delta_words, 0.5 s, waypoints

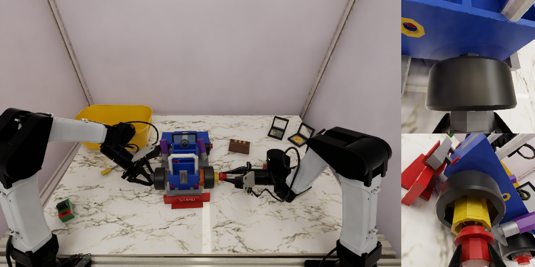R 98 589 450, -97 18 16, -2 -73 68, 21. L -175 588 437, 72 66 -22, 4 -35 -94, 42. Camera 647, 1 65 76, 100 -1 0

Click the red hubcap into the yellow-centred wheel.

R left 15 near 2 tipaway 1 close 21 L right 0 close 42
